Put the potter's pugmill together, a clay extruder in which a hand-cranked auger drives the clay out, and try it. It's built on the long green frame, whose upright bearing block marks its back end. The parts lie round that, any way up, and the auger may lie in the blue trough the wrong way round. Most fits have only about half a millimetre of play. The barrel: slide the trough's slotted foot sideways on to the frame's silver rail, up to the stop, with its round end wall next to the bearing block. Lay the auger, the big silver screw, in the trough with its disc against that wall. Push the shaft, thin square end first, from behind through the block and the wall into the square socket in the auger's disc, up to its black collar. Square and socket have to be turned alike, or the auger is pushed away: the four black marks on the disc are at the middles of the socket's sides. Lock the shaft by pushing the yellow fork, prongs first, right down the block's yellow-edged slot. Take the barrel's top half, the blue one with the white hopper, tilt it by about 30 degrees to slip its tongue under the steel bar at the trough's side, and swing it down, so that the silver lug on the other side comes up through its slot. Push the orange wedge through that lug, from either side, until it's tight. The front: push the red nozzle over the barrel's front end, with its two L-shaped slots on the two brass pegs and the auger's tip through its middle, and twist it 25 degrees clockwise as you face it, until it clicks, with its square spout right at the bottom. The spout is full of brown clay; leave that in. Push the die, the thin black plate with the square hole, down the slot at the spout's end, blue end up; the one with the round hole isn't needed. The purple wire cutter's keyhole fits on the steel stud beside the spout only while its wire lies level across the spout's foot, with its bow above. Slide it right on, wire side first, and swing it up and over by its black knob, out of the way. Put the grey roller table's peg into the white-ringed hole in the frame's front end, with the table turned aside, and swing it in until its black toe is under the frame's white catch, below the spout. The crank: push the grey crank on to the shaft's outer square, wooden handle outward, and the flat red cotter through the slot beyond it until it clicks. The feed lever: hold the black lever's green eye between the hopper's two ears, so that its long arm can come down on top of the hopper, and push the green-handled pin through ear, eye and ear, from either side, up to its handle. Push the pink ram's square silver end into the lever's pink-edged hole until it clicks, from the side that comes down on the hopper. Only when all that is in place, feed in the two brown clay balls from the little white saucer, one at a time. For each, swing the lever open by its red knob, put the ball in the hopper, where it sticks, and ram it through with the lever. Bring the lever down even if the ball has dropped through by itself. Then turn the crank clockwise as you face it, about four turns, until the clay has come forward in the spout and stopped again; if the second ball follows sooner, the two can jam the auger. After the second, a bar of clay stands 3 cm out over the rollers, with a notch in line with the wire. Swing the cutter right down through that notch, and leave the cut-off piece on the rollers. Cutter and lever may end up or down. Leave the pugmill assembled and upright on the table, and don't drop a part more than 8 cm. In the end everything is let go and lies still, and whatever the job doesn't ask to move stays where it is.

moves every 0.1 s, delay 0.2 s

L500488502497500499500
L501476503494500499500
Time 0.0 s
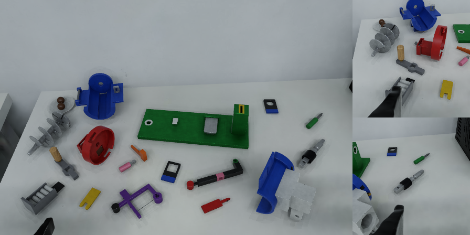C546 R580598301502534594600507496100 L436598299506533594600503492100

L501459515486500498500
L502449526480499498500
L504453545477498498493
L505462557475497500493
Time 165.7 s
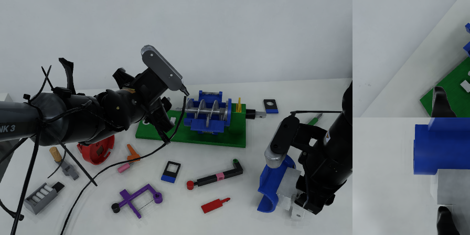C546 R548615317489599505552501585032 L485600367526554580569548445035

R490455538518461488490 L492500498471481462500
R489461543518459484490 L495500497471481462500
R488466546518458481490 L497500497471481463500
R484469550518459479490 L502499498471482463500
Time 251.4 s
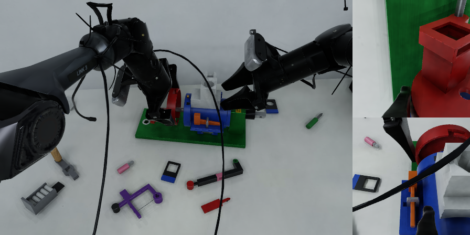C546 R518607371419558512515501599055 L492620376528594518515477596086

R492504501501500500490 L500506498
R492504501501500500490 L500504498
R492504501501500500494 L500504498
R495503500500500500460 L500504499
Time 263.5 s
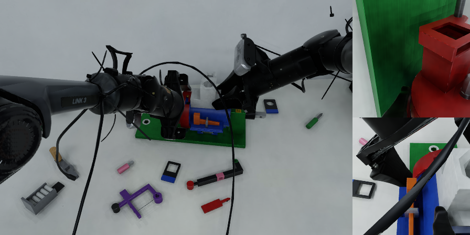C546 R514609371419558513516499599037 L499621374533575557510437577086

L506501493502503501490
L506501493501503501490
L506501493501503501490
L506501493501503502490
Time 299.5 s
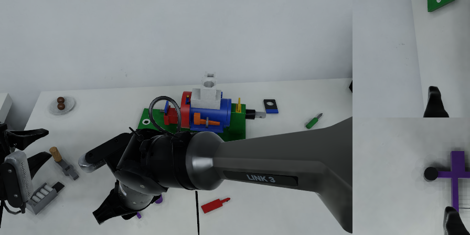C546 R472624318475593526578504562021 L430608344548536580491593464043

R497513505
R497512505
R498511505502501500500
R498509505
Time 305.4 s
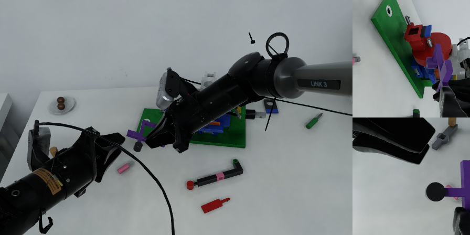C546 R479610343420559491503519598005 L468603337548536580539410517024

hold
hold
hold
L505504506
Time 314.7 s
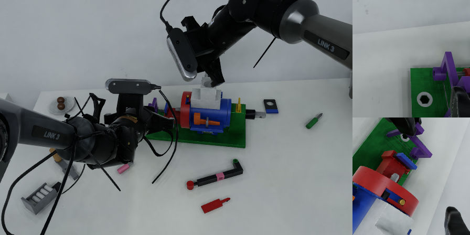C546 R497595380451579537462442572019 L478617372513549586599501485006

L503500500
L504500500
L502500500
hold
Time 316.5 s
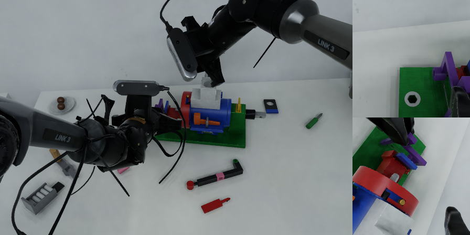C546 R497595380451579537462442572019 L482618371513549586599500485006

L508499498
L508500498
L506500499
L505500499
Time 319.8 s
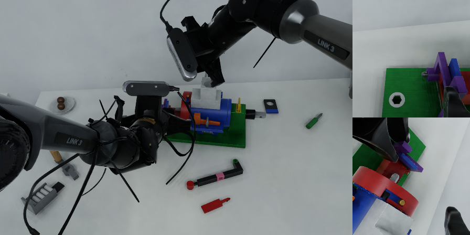C546 R497595380451579537462442572019 L486617370513549586599500486018

L494499497
L493497492
L493496492
L493495490
L493495490
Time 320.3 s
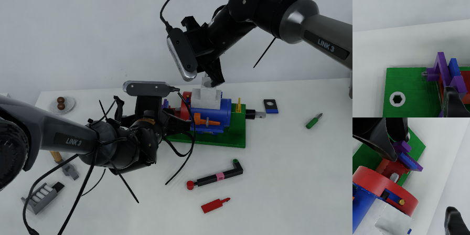C546 R497595380451579537462442572019 L486617370513549586599501485018

L493495490
L493494490
L493494490
L491495490
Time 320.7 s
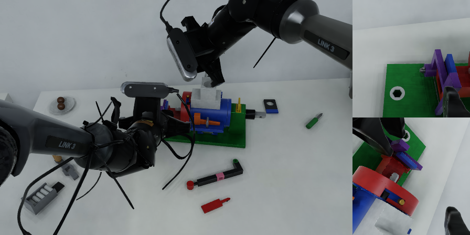C546 R497595380451579537462442572019 L486616367513549586599501485018

L486498494500496500500
L484500498500495500500
L484501500500495500500
L484501501500495500500
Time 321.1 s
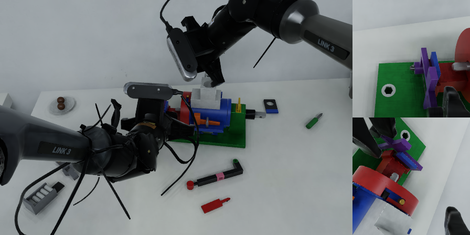C546 R497595380451579537462442572019 L489614364516549586598501482018

L484501501500495500500
L484501501500495500500
L486500502500496500500
L490499502
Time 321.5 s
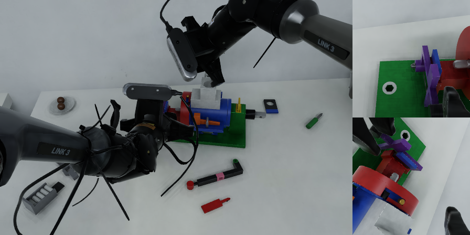C546 R497595380451579537462442572019 L488614364515549586598501483018

L493499502
L497499501
hold
hold
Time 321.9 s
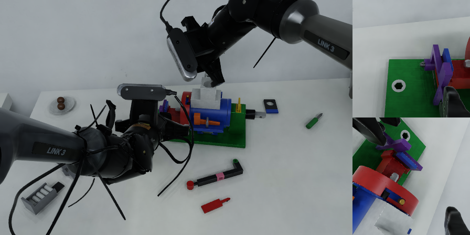C546 R497595380451579537462442572019 L485614364512549586599501485018

hold
R505492503501501500500 L504494495499503496500
R511485506502502501500 L508487490498505491500
R527479515502506502500 L519486481494512486500
R542475523503510502500 L529490475490518484500
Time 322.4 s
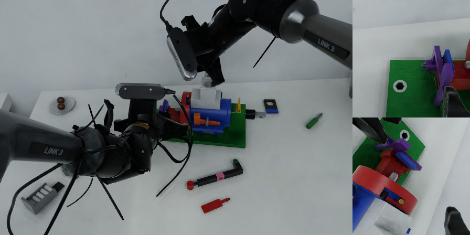C546 R497595380451579537462442572019 L485613363514549586599499485018

R548471525503511502500 L523500472482518490500
R546470523503511502500 L511508471476515498500
R534475515503507502500 L496512481473506507508
R519483507502504501500 L494507492481502507508
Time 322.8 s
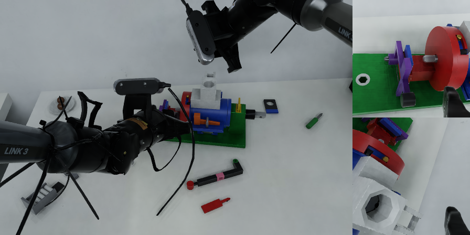C546 R508589387453577543469440574019 L492609356534555576594481472018

R508489502 L496502499491500505505
R502492499 L499500500497500502500
R502493499 L501498501
R502493499 L501497502
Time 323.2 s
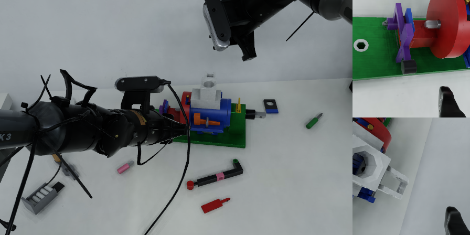C546 R514586390455576547473439574019 L490612352533570563594480472026

R501493499 L501497502
R501494499 L501498502
R500496499
R500498500
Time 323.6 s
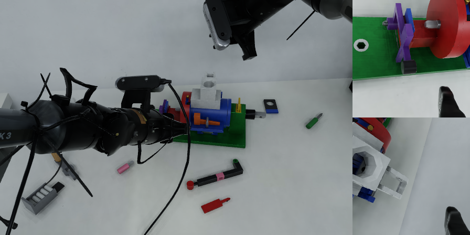C546 R514585390455576547473438574019 L490612353533571562594481472026

hold
hold
hold
R503500501500501500500 L496501501494500501500
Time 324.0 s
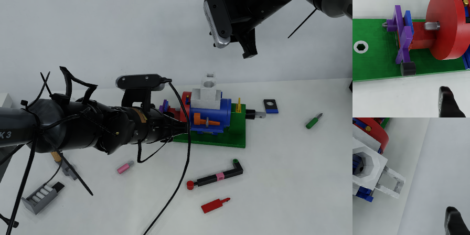C546 R515584390455576547473438574019 L490611353533571563594481472026

R505499502 L493503502488501502500
R504499502 L486507507486498507505
R504499501 L482513511486494511505
R504499501 L482516512492493513500
R503499501 L484516513498495514500
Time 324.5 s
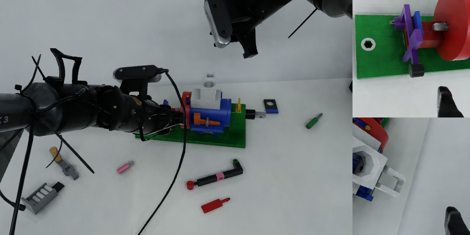C546 R515584390455576547473438574019 L487611355530578556595481475029

R503500501 L491513509502498510500
R503500501 L498510506502499507500
R502500501 L502507501501501504500
L504506499
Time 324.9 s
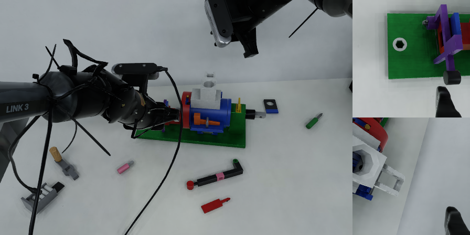C546 R515583390455576548474438574019 L482614359515582555598494481030

L503505498
L504505498
L504505498
L503505498
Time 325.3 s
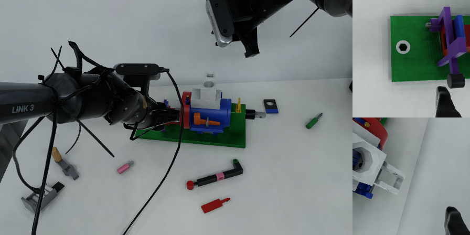C546 R516583390455576548474438574019 L482614360514582556598496482030

L503504498
L502502499
hold
hold
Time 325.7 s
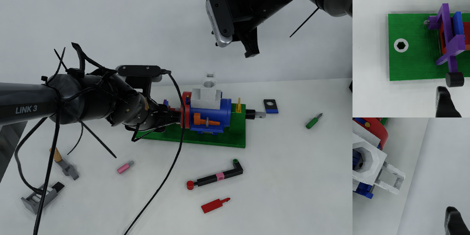C546 R516583390455576548474438574019 L482615360514582556598496481030

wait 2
L501505504
L502510507
L502510506
L502508507
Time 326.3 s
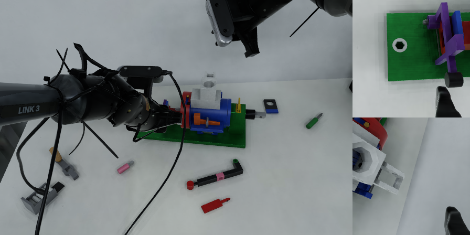C546 R516583390455575548474438574019 L483616360514582555598497481030

L502506508
L503505509502501499500
L502505508
L501505508
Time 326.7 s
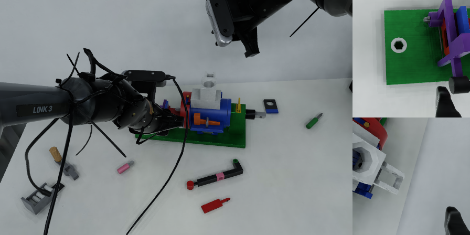C546 R516583390455575548474438574019 L483620361513583554598498480030

L501505508
L501504508
L500502506
L499499505
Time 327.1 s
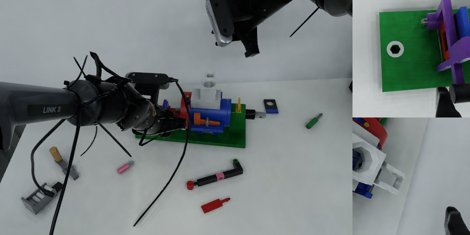C546 R516583390455575548474438574019 L484622363514583554598498478030

L499498504
L499498504
L498498504
L498498503
L498499503
L499499502
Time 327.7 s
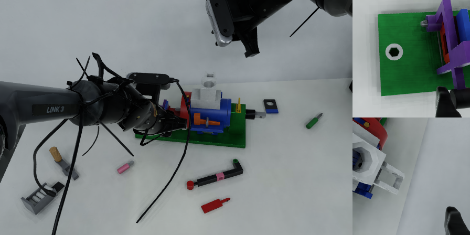C546 R516583390455575548474438574019 L485623364514582555598498478030

hold
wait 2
L500500500499500500495
L500500500499500500495
L500500500500500500490
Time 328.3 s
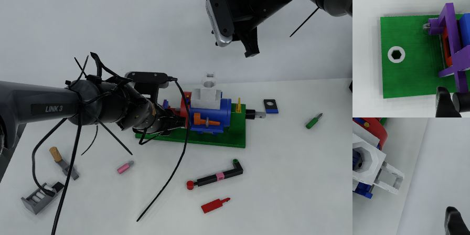C546 R516583390455575548474438574019 L484623364514582556598497479030

L500501498499499500490
L500501498499500500490
L500501498499500500491
L499501499500500501492
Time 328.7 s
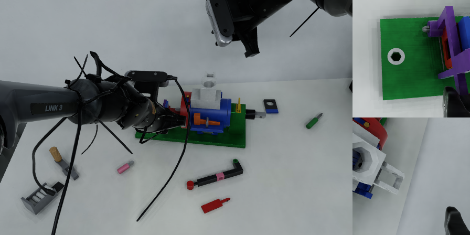C546 R516583390455575548474438574019 L484622365515582556598497479017

L500501499500500501493
L499501499500500500495
L499501499500500500495
L500501499500500500505
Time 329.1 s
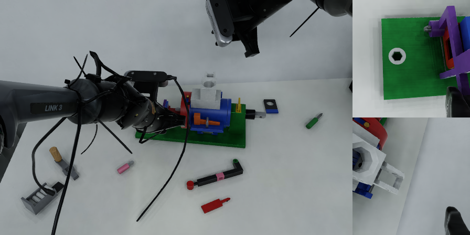C546 R516583390455575548474438574019 L484622365514582556598497479014

hold
hold
hold
L500499500
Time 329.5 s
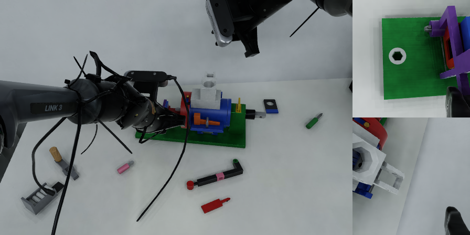C546 R516583390455575548474438574019 L484622365514582556598497480014

L500498500
L500496501
L500494502
L501488505
L501482509499499498500
L502478513500498498500
L503475515501497498500
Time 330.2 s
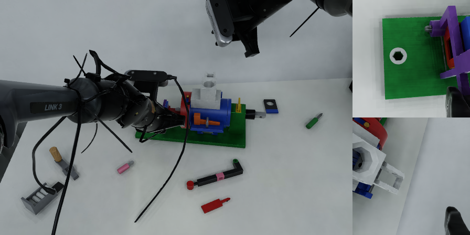C546 R516583390455575548474438574019 L484622365514582555598498479014

L503478514501497499500
L503479515502497500500
L502487510
L501493505
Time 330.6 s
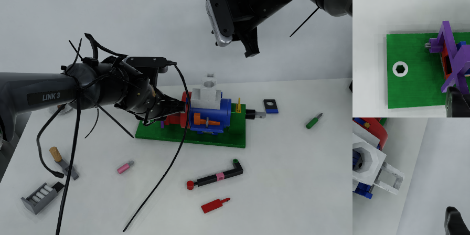C546 R516583390455575548474438574019 L484616369513582555598497481014

L501496503
L501496503
L502496503
L502496503
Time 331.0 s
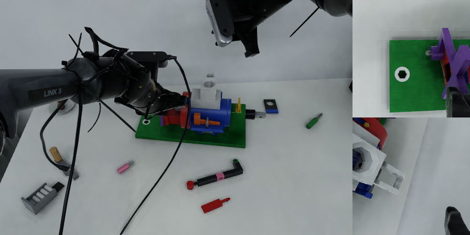C546 R516583390455575548474438574019 L484615370512583555598497483014

L501496502
L501497501
L501498501
L501498501
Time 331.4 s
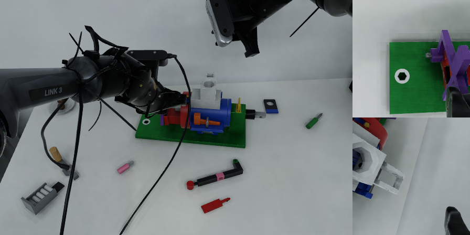C546 R516583390455575548474438574019 L484614370512582556599498483014

hold
hold
L501495504501498500500
L501492507502496501500
L502489516502496502500
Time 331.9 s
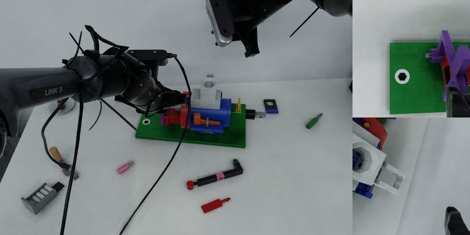C546 R516583390455575548474438574019 L484614371511582556599498483014

L503486523501497502500
L503488529
L503490533
L504496534
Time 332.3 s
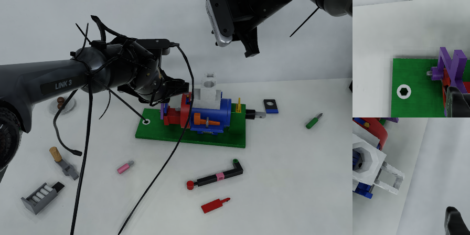C546 R516583390455575548474438574019 L485611377508581558599500487013

L504500535
L504506532
L503509527
L502510521
